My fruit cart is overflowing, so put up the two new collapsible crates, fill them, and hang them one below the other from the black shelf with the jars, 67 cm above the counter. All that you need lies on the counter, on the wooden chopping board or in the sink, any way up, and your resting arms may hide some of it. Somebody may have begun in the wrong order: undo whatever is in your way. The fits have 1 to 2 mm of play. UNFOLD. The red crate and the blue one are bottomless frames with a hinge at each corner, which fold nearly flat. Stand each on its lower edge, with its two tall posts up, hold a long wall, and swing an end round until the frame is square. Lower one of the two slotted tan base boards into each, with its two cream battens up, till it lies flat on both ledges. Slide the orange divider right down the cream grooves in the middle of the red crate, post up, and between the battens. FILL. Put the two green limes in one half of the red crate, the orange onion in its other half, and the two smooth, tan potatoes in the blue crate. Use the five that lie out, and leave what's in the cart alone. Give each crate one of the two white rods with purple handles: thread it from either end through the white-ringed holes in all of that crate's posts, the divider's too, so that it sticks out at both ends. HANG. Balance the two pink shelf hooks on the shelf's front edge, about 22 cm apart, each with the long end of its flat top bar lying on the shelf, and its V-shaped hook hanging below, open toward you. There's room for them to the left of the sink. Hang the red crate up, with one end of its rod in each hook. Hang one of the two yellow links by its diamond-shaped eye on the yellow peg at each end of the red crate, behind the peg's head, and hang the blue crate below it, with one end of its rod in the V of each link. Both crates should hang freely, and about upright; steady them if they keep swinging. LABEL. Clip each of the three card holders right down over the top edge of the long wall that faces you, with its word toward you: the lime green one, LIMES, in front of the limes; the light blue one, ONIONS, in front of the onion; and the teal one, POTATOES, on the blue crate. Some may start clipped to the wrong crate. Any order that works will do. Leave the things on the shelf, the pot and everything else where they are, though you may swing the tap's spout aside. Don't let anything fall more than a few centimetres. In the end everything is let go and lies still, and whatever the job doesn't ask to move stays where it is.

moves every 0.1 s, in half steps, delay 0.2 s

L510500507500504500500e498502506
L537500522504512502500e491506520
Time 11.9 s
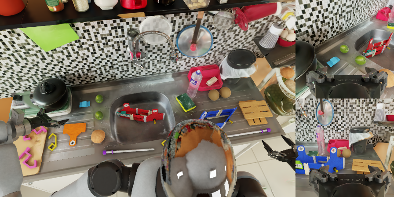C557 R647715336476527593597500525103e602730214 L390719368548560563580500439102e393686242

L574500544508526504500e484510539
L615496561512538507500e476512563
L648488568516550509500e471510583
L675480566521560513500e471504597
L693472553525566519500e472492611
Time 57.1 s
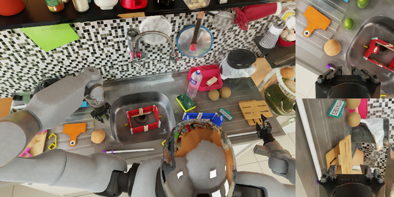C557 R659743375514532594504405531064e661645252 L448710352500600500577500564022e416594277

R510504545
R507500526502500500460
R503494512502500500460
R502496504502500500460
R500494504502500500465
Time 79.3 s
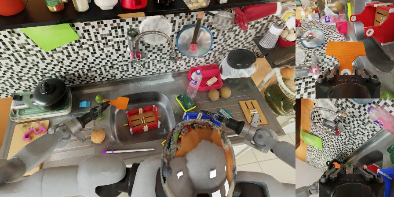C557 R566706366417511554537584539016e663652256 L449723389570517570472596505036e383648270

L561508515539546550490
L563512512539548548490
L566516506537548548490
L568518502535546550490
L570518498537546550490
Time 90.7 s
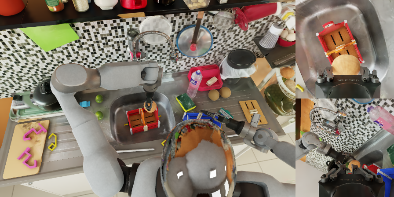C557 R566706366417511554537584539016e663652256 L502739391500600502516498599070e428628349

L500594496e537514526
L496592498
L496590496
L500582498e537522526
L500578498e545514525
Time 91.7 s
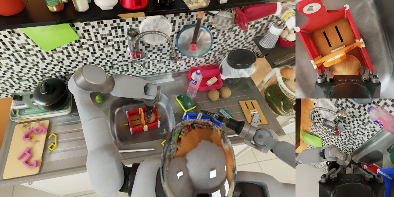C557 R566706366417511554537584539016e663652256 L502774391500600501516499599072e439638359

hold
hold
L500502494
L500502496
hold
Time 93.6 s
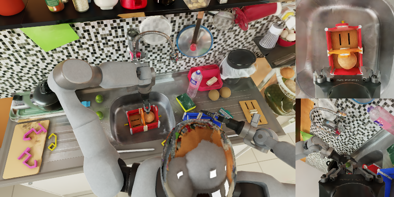C557 R566706366417511554537584539016e663652256 L496742390505600499476503597077e434615343

L425472486506428500500e504440432
L421478488508428500500e508444432
L413488485510426501500
L409494483512426501500
L397502478510428501500
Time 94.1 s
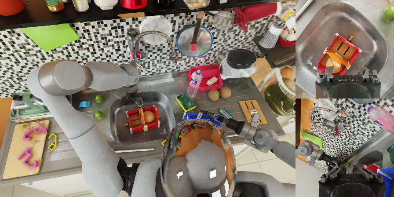C557 R566706366417511554537584539016e663652256 L479733389504599509420498559070e436597326

L391506478510428499500
L383514477510430497500
L381518475510432497500e418522455
L379524475510436497500e394542456
L387528478508444494500
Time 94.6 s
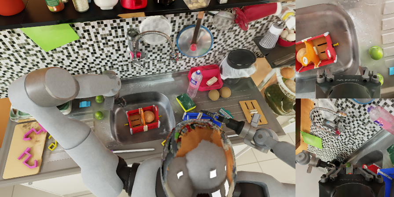C557 R566706366417511554537584539016e663652256 L451734385495598520400496497070e432592313

L409524481506458496500
L429518488504470498500e379588445
L468508496502486498500e402576458
L500502504502496496500
L502494506
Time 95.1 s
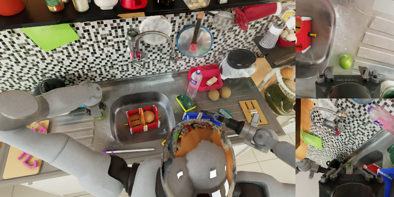C557 R566706366417511554537584539016e663652256 L427740380488597522409498459070e409604302

L502498504
L502498504
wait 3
L498524506
L495548510
L496560508e462558526
L495554510e459564520
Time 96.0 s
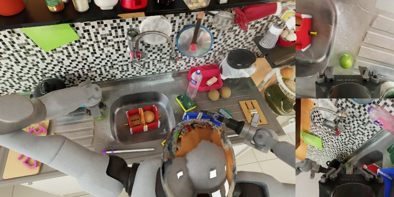C557 R566706366417511554537584539016e663652256 L427743381488597523409499458070e404609302

L497544510
L495532510
L498516506500500500463e486526503
L500506502500500500463e486518495
L502500502500500498473
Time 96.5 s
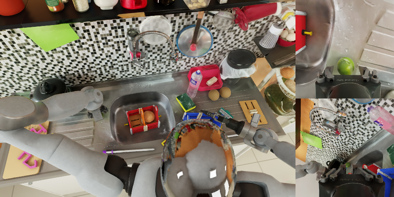C557 R566706366417511554537584539016e663652256 L426754383488597523409499458065e398620308

L500498502500500498487
L500498502502500500487
L500500500500500500487
hold
hold
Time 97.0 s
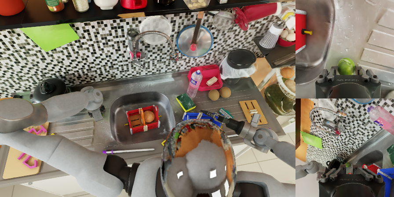C557 R566706366417511554537584539016e663652256 L426754384489597523409500458047e397622307

hold
hold
L500476500
L500454500
L512436501e496488464
L526432495e492494465
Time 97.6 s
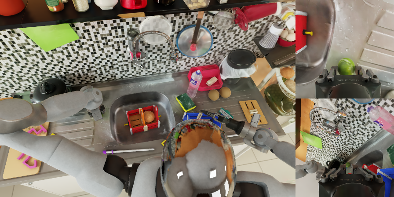C557 R566706366417511554537584539016e663652256 L426751384489597523409500458046e397621306

L572438496502506498490
L601446494502508500490
L619462485500510500490e520492539
L619472485500510502490e525492553
L625488485500510500490
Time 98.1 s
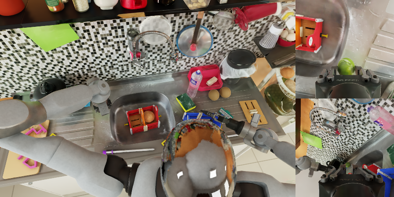C557 R566706366417511554537584539016e663652256 L440736383489597524408500460046e400616305

L625498487500510500490
L621514485498510500490
L619524485500510500490e573496592
L593526487500508500490e556508575
L567524488498506500490
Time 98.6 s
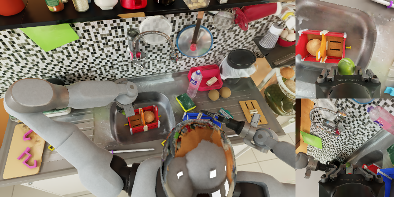C557 R566706366417511554537584539016e663652256 L471735380491596525406500466046e413611322

L532512496
L512502501
hold
hold
hold
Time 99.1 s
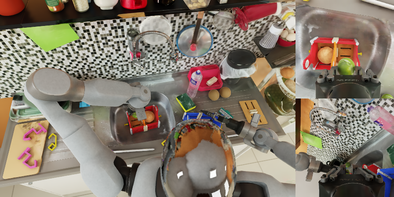C557 R566706366417511554537584539016e663652256 L482738378492597524405500469046e422612333

hold
L500528498
L498556496498500502490
L494584492
L496596496
L494598494e511566557
L496592496e507570550
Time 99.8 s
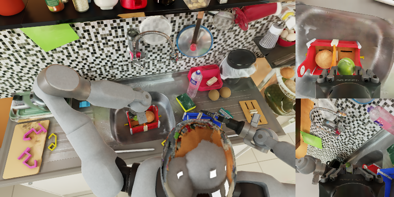C557 R566706366417511554537584539016e663652256 L483750378492597524405499469046e425617339

L500584498
L500578500
L496560500
L494544498
L498522502500500500514e498522508
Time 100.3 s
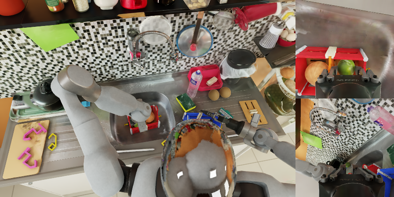C557 R566706366417511554537584539016e663652256 L483772377491597524405499469046e429630351

L498508500500500500508e494512502
L500500502500500500505
hold
hold
hold
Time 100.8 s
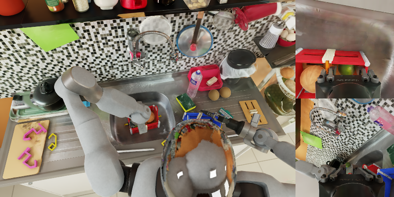C557 R566706366417511554537584539016e663652256 L482776377491597523405499469053e430633353

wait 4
L502476494
L503452488
L509420482
L509400478
L513380491494508500500e449456439
L510374501486514501500e449466441
L505370520486514503517
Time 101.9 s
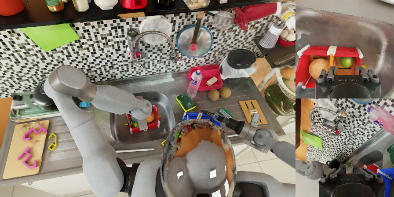C557 R566706366417511554537584539016e663652256 L483758375490597522405497470053e425625345

L496370532486516503517
L478378539490516503512e467482454
L463384546494516502500e465488454
L441410549504514500500
L423428558514510499500
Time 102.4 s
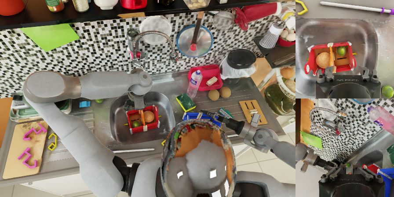C557 R566706366417511554537584539016e663652256 L480727379488599510401490487069e415618331

L403472549524506499500
L397500550534502498500e407572417
L400538530536500496500e399612410
L400554528540498496500
L409576521538496494500
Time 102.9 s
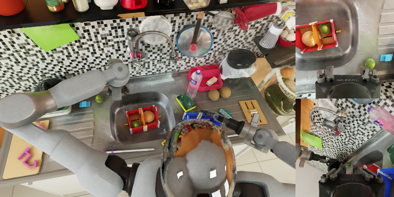C557 R566706366417511554537584539016e663652256 L456716394489594533401491491069e397631313

L417584519538496494500
L425590516532496496500
L431594514528496494500e521668377
L445576511520496495500e515568409
L452562503512496499500
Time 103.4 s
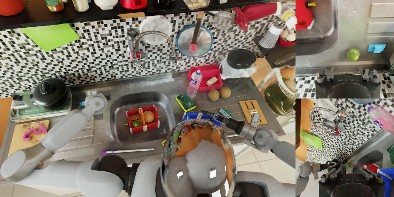C557 R566706366417511554537584539016e663652256 L431733403488576564401497485069e383683287

L478528505506498498500
L494516496e498494494
Le496488502
hold
hold
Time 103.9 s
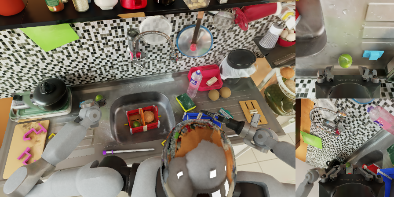C557 R566706366417511554537584539016e663652256 L423743405487571569402499483069e385691275

hold
L499518516
L496536534
L488546537e485446553
L486546535e485438555
L488538527
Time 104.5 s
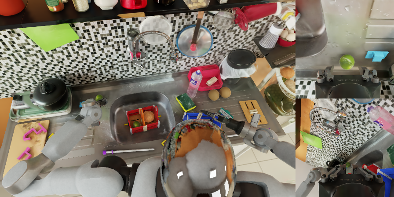C557 R566706366417511554537584539016e663652256 L423747409488570570401500483069e384687279

L489532521
L493516512500500502463
L494506502500500502463
L498502500500500500473
L498502500500500500486
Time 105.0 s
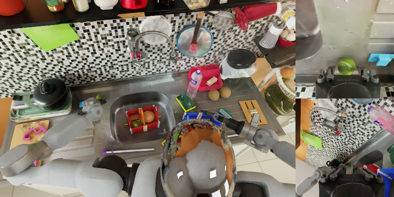C557 R566706366417511554537584539016e663652256 L422754415488571570401500483054e382676289

L498502500500500500486
L498502498500500500486
hold
Le500492506
Le500490506
hold
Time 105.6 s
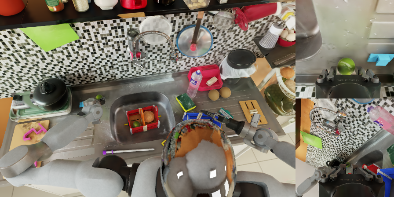C557 R566706366417511554537584539016e663652256 L421754415488570570401500483048e382677288

hold
hold
L500476500e500506494
L502452500e501516484
L516414499506506496490
L529396492512510495490
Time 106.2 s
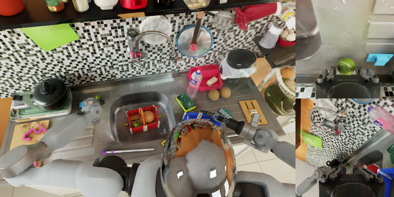C557 R566706366417511554537584539016e663652256 L421752414487571569402499483048e382678286

L536386472525520491490
L543380456533528492490e531560368
L530386438536528496490e536524352
L522378437540532504490
L511386439535526514490
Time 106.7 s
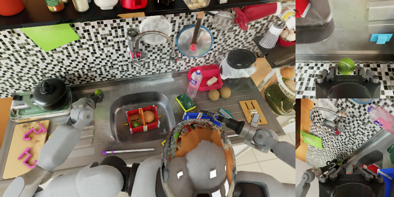C557 R566706366417511554537584539016e663652256 L428727407503558581400506499047e388693264

L507382448533522526490e530452402
L530394470520522539490e490418459
L545412484509520553490
L580444506493524554490
L599480518477524551490e426374642
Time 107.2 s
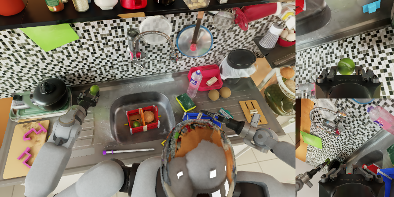C557 R566706366417511554537584539016e663652256 L431700395511540591404482520047e393685242

L611516522466526542490e438292675
L615550518454526537490e481258695
L619580513444526529490e520264711
L650606510431532524490e564248748
L682640498417540515490e597258776
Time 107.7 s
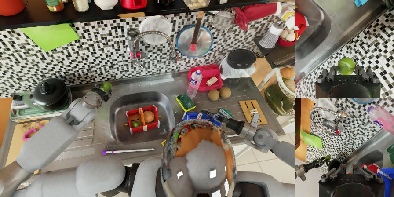C557 R566706366417511554537584539016e663652256 L446699397507560580419457540047e383655266

L715668490407546509490e633270806
L742694475400550498490e654312823
L755714462396552488490e670362832
L737702455407548483490e663412802
L701676453423538482490e646460753
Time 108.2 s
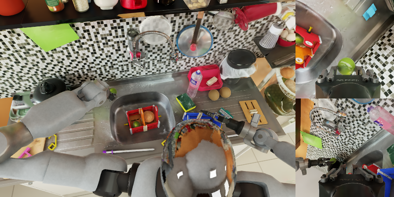C557 R566706366417511554537584539016e663652256 L454714396506584554427467560047e394621288

L634616467451524485490e597494662
L544540494486508495490
L503496514
L506496504
L506496502
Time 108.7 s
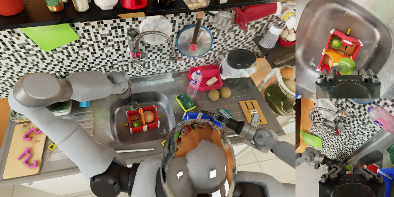C557 R566706366417511554537584539016e663652256 L481739390520597515439500579047e415611325

L506496502
L506496502
L506498500
hold
hold
hold
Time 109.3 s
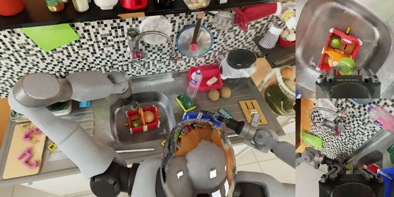C557 R566706366417511554537584539016e663652256 L482739390520597516439500579047e415611325

hold
L500524500
L500548502
L498574498e538504544
L498582500e543506550
L490586497
L492584498
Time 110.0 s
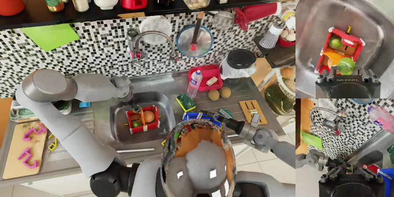C557 R566706366417511554537584539016e663652256 L483749391522596516440500580047e418613331

L494576502
L498570504
L498554504
L498542502
L498520504502500500517
